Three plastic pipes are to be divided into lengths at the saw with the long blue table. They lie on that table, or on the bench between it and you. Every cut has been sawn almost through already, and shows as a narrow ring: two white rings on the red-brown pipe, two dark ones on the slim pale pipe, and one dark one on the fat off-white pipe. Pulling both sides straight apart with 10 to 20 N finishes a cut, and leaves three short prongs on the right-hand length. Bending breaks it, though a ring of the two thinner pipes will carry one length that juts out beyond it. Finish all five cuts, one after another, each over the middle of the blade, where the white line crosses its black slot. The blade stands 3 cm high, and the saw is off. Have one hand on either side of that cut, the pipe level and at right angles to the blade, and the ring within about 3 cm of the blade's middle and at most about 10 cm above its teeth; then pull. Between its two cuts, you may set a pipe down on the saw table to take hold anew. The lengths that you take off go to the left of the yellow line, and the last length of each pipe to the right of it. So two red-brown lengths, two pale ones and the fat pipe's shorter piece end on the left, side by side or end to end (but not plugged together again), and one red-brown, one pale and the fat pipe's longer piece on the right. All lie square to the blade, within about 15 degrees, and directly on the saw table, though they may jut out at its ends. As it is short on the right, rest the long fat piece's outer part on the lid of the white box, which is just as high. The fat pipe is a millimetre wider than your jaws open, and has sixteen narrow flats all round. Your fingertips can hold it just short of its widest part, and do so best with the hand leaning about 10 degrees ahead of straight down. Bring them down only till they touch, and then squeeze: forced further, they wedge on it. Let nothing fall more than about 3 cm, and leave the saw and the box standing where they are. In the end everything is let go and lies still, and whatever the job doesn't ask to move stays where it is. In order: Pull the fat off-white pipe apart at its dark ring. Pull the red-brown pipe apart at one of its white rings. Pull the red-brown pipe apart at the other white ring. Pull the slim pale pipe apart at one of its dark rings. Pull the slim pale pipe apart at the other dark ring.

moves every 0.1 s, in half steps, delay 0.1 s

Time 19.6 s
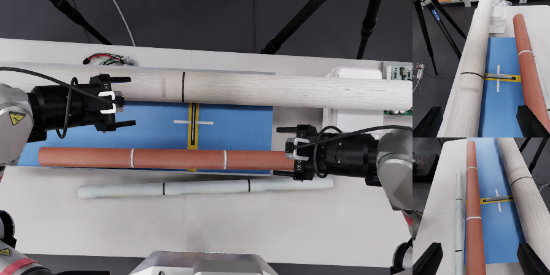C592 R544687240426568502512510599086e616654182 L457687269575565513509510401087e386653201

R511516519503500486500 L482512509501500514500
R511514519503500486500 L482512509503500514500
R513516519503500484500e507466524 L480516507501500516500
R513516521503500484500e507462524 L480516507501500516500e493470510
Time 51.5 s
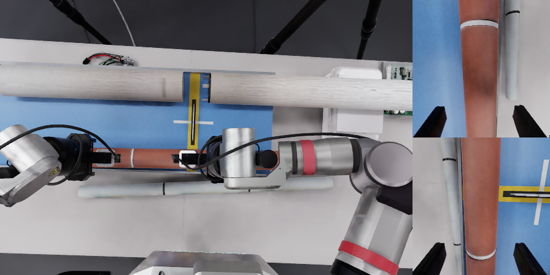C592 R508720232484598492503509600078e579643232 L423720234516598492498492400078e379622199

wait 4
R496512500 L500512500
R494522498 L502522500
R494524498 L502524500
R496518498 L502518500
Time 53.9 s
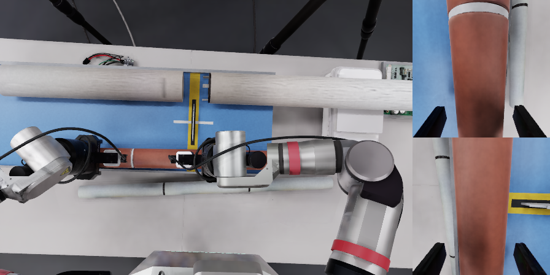C592 R505732231484598492503509600078e575650232 L424732233515598491498492400078e379631200

R500508500 L502508500
R500508498 L502506500
R500506498 L502506500
R500506498 L500508500
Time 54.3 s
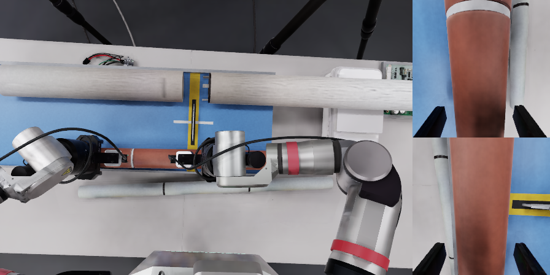C592 R505733230484598492503509600078e575650232 L424733233515598491497492400078e380632200

R500508500 L500508500
R500508500 L502506500
R500506500 L502504500
R500504500500500500460 L500502500500502500460
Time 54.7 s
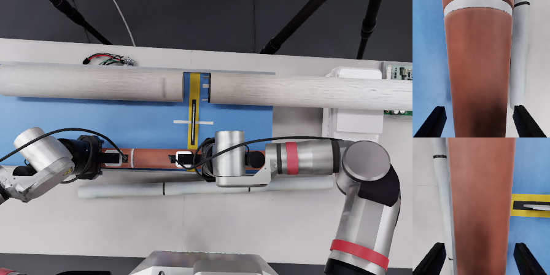C592 R505734230484598492503509600078e575651232 L424734233515598491498492400078e380633201

R500502500500500500460 L500502502500502500460
R500502498500500500460 L500502502500500500460
R500502498500500500460 L500500502500500500460
R500502498500500500460 L500500502500500500460
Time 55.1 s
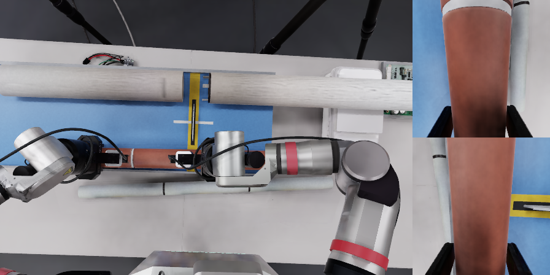C592 R505734231485598492503509600057e575651232 L424734233515598491497492400057e380633201

R500502498500500500460 L500500502500500500460
L500500502
L500500502
L500500502
L500500502
R502490500 L502490502
R502478500 L502478502
R502468502 L502468504
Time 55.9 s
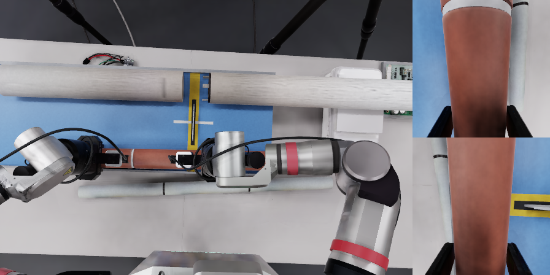C592 R505732230485598492503509600057e575650232 L424733232515598491497491400057e380632201

R500476504 L502474506
R504478504 L506476508
R510474505 L510474509
R510470509 L513470513
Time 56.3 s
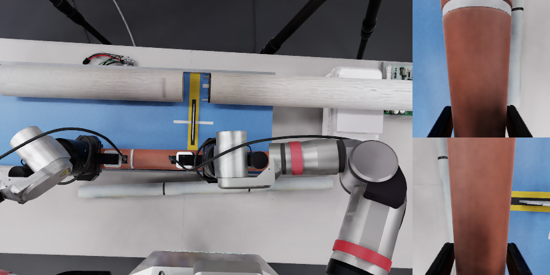C592 R506727231485598492503509600057e577647232 L425728233515598491497491400057e379629201

R506480506 L506480510
R510486507 L511484511
R517484511 L519484513
R521482515 L523482519
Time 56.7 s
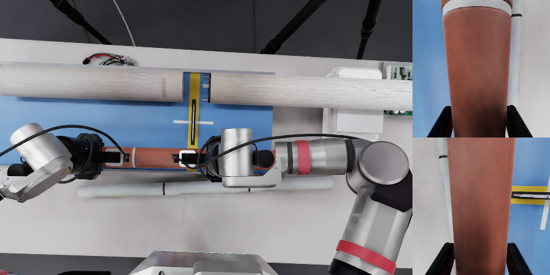C592 R509724232485598492503509600057e579645232 L428724235515598491497491400057e380628202

R512488507 L515488513
R514492509 L515494513
R521494511 L523496515
R525494515 L525494519
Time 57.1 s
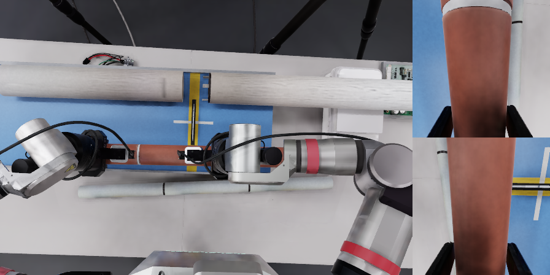C592 R513723235485599492503509600057e582643231 L432723237515598491497491400057e381630204

R523496515 L523494519
R523498515 L523496519
R523498515 L525498521
R525498515500502502490 L525498521
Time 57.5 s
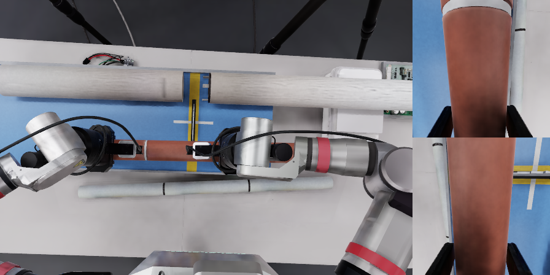C592 R517722238485599492503509600057e586641229 L437723240515598491497491400057e383634207

R525498515 L525498519
R523498515 L525498519
R523498515 L523500519
R523498515 L525500519
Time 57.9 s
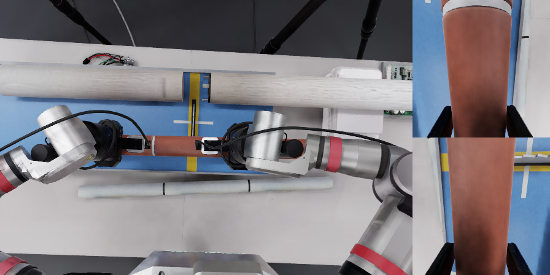C592 R523722240484598492503509600057e590640227 L442723243516598491497491400057e386638211

R521498513 L523498517
R521498515 L523498517
R523498515 L525498519
R525498515 L525498519
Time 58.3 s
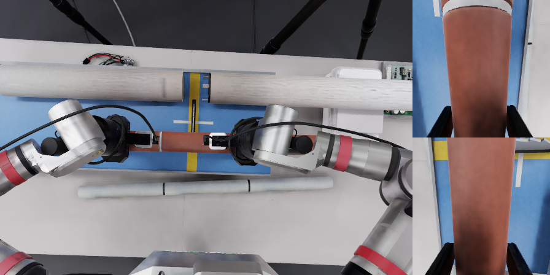C592 R528723243484598492504509600057e593639226 L447723246515598491497491400057e389642214

R523498515 L525500519
R523498515 L525500519500502500490
R523498515 L525498519e519498525
R523498517 L525498519e519494525
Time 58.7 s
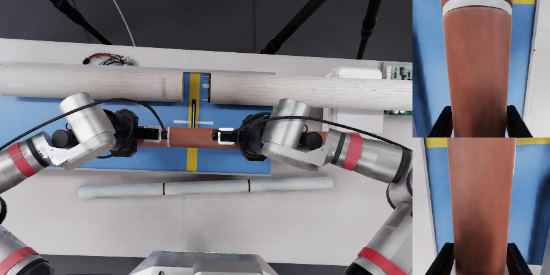C592 R533723246484598492504509600057e596638224 L452723249515598490496491401057e392644218

R523498517e511506489 L523498519
R512498509e508508492 L515498511
R512498509 L515498511
R519498513 L521498515
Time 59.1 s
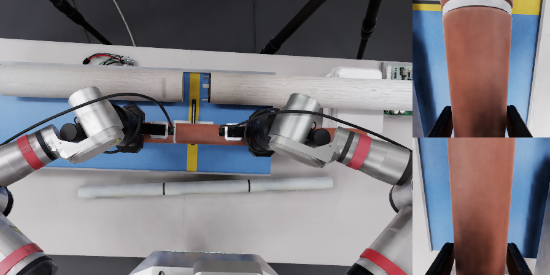C592 R537723248484598492504509600057e598638222 L456723251515598490496490401057e396644222

R523498515 L523498517e519492521
R519498513 L521498515e517488521
R517498511 L519498515
R516498509 L517498513
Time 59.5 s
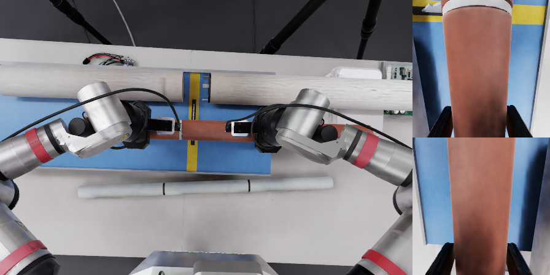C592 R541723251484598492504509600057e599637221 L460723254515598490496491401057e399644225

R514498509 L515498511
R512498509 L513498511
R510498507 L513498511
R510498507 L510498509e511486513
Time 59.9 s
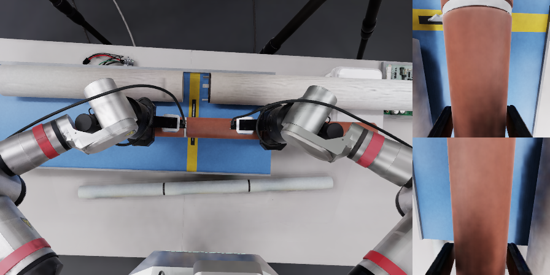C592 R544723252484598492504509600057e600637221 L463723255515598490496491401057e402644227

R508498506 L510498509e509482514
R506496506 L508496510
R506498506 L508498508
R506498506 L506498508
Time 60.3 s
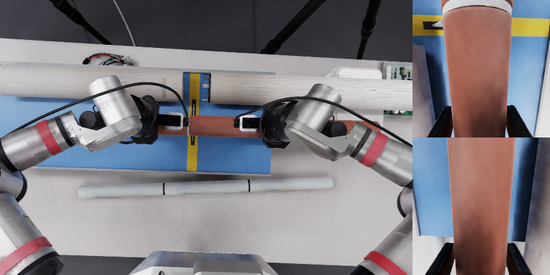C592 R546723253484598492504509600057e600637220 L465723256515598490496491401057e403643229

R504498506 L506498508
R504496504 L506498508
R504498504 L506498506e506488508
R504498504 L506498506e506484510
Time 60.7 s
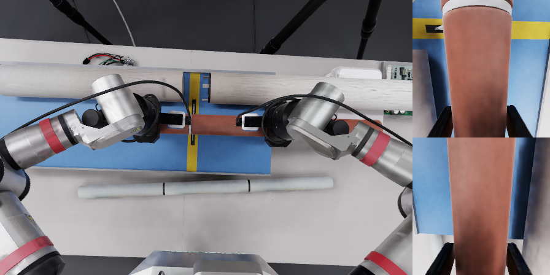C592 R547723254484598492504509600057e601637220 L466723257515598490496491401057e405643230

R502496504 L504496506
R502496504 L504496506
R504498504 L506498508
R504498504 L506498508
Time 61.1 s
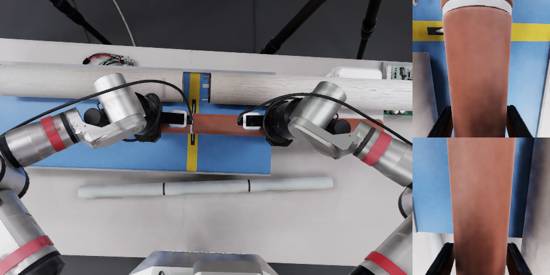C592 R548723255484598492504509600057e601636220 L467723258515598490496491401057e406642231

R504498504 L504498506
R504496504 L504496506
R504496504 L506496506
R504498504 L506498506
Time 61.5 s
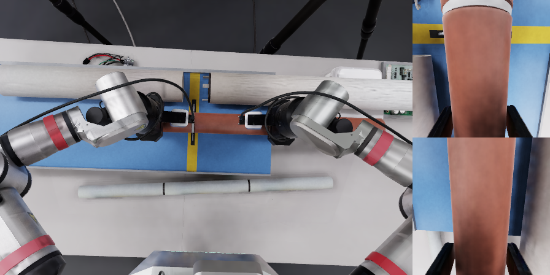C592 R549723255484598492504509600057e601636219 L468723258515598490496491401057e407642232

L504498506
L502498504e502490504
L500498504e500488504
R498496502 L500496504
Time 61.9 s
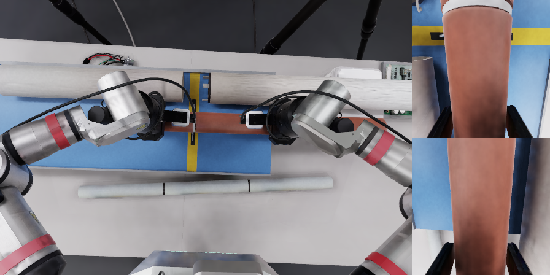C592 R549723255484598492504509600057e601636219 L468723259515598490496491401057e407642232

R498496500 L500496504
hold
hold
hold
hold
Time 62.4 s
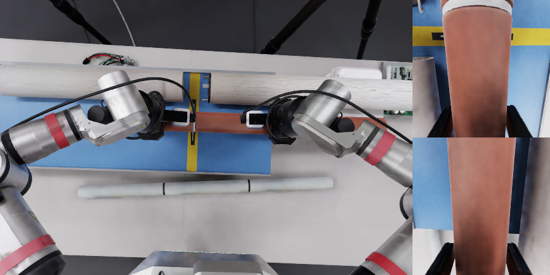C592 R549723256484598492504509600057e601636219 L469723259515598490496491401057e407641233

hold
hold
R504500500 L494500500
R510500499 L488500501
R514502499 L486500501
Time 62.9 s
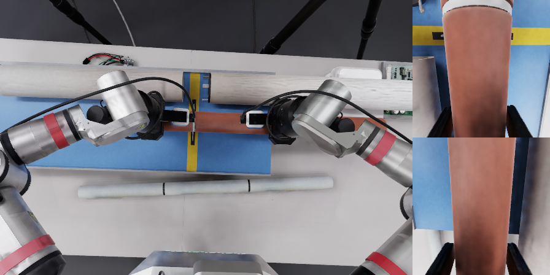C592 R549722256483598492504508600057e602636219 L468723259516598491496491400057e407641232

R518504497 L484502501
R522504497 L480504501
R526504499 L478504499
R526506499 L476504499
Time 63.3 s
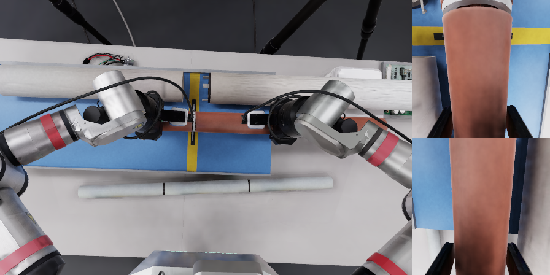C592 R550722256482598492503508600057e602636218 L467722259517598491495491400057e406640232

R526506499500502494490 L478504501
R528506499500504494490 L476506501
R530508498500504494490 L474506501
R528508499 L478506499
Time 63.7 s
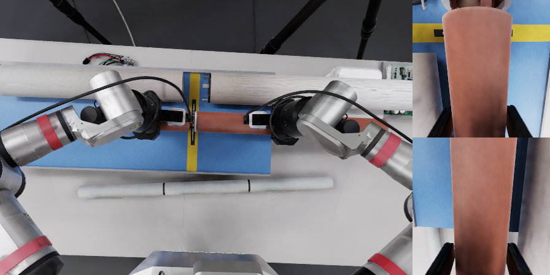C592 R553722255483598492504508600057e603635218 L464723260516598491496492400057e405640231

R514504503 L494502494
R514502503 L494502494
R514502503 L494502494
R512502503 L494504494
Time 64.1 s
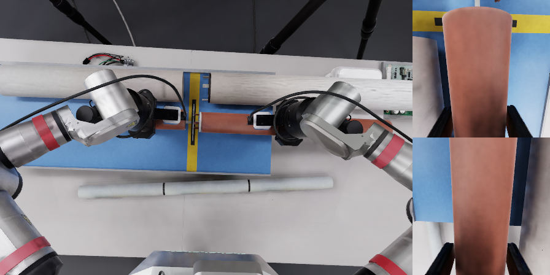C592 R554723255484598492504509600057e604635217 L463723260515598491496492400057e404639231

R512502503 L494502494
R514502503 L494502494
R514502503 L496502494
R512502503 L496502494
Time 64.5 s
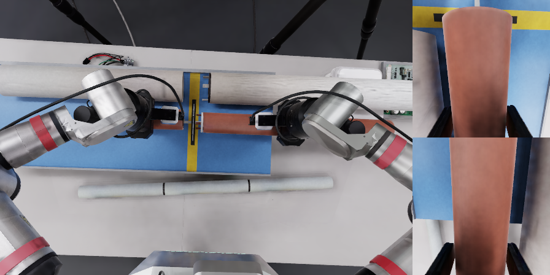C592 R555723255484598492504509600057e605635216 L461723260515598491497492400057e403639230

R510502503 L496502494
R510502503 L498502494
R508502504 L502502494
R506502504 L502502494
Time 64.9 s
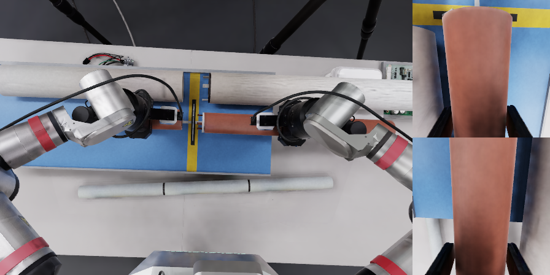C592 R556723255484598492504509600057e605635216 L461723260515598491497492400057e403639230

R506502506 L502502494
R506502506 L502500496
R504500502
hold
hold
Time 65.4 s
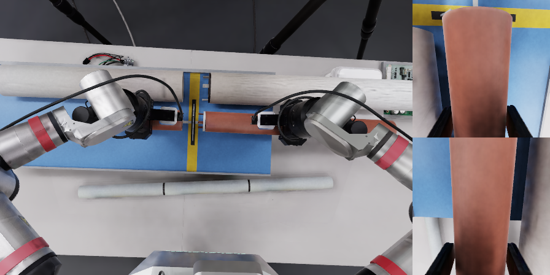C592 R556723255484598492504508600057e605635216 L461723260515598491496491400057e402639229

R490500499 L488500499
R478500493 L476500499
R469500490 L468500502
R474500491 L472500501
R474500491 L472500501
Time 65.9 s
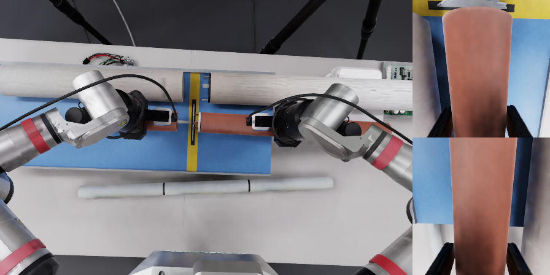C592 R552723254484598493505508600057e604635217 L456723259515598490496491401057e400638228

R472500491 L470500502
R472500491 L470500502
R471500489 L470500502
R471500489 L468500502
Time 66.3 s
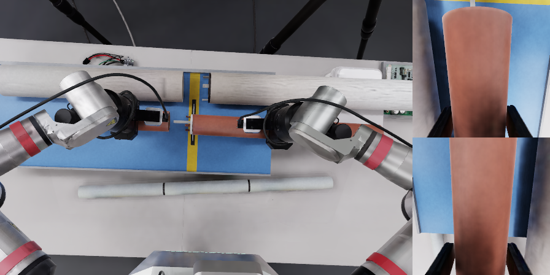C592 R546723252484598493505508600057e602636219 L450723259515598490495491401057e397636225

R471500489 L468500502
R474498491 L468500502
R482498493 L478500501
R480500493 L476500503
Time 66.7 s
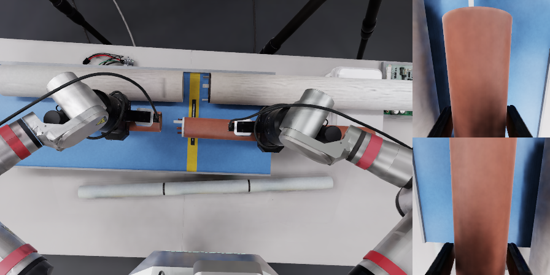C592 R541723251484598493505508600057e599637221 L445723259515598490496491401057e394635223

R476502491 L472500503
R471500489 L466500504
R473500489 L468500502
R471500489 L468500502
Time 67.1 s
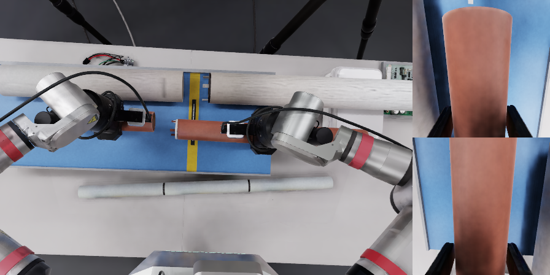C592 R536723249484598493505508600057e597638223 L440723259515598490495491401057e392634221

R471500489 L466500502
R471500489 L466500502
R474500491e484516507 L468500502
R474500491e484516507 L470500504
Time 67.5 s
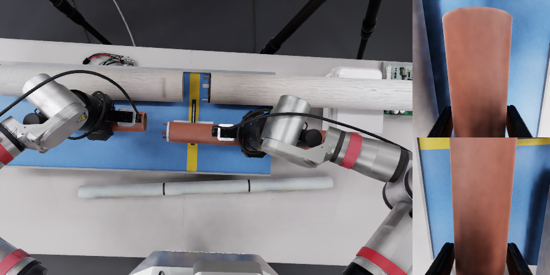C592 R530723247484598493505508600057e594640225 L434723259515598490495491401057e390632219

R471500489 L468500504
R469498490 L466500502
R472498491 L466500502
R471500489 L468498502
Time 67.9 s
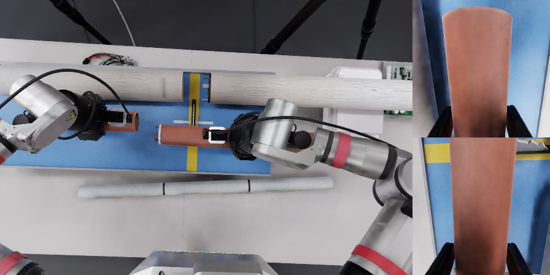C592 R524723246484598493505508600057e591642226 L428723259516598490495491401057e388631217

R473500489 L468498502
R471500489 L466500502
R474500491 L468500504
R473500489 L468500504
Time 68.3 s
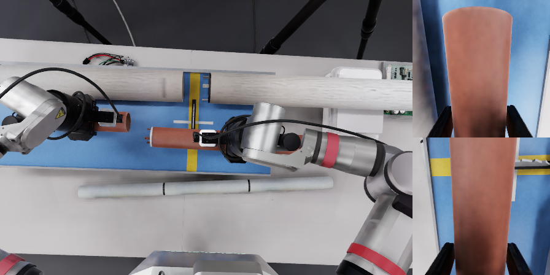C592 R519723244484598493505508600057e587644228 L422723259516598490495491401057e387630215

R474500491 L468500502
R472500491 L466500502
R474500491 L466498502
R474500491 L466498502
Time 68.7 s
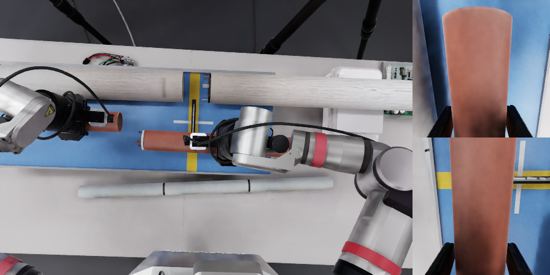C592 R513723242484598493505508600057e583645230 L416723259516598490495491401057e386629213

R474500491 L468500502
R474500491 L468500502
R476500491 L468500502
R474500491e475492513 L466498502
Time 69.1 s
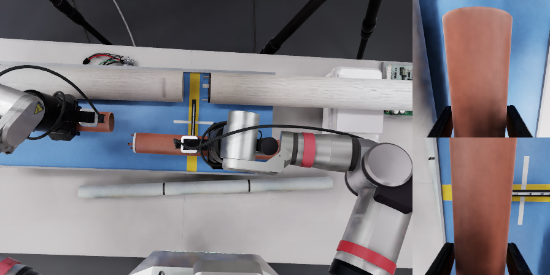C592 R507723240484598492505508600057e578646232 L410723259516598490495491401057e385628212

R474500491e473490513 L466498502
R474500491 L466500502
R474502491 L468500500
R474500493 L466498500
